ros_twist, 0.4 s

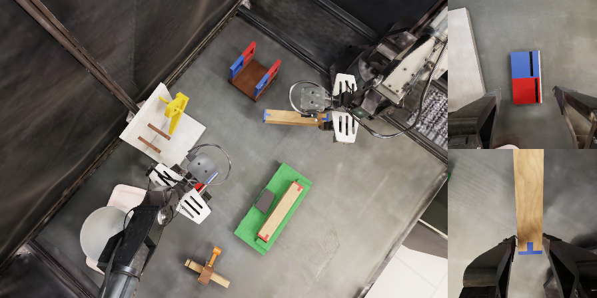R 36 -276 78, 17 10 -98, 57 -82 1, 28. L 182 44 56, -1 -43 -90, -100 7 -2, 64. Camera 97 35 766, 12 -14 -98, -77 -64 0

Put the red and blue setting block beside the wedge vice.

right_twist: {linear: {x: 0.059, y: 0.058, z: -0.005}, angular: {x: -0.02, y: 0.01, z: 0.71}}
right_gripper: {position: 0.000}
left_twist: {linear: {x: 0.000, y: 0.000, z: 0.000}, angular: {x: 0.00, y: 0.00, z: 0.00}}
left_gripper: {position: 0.065}
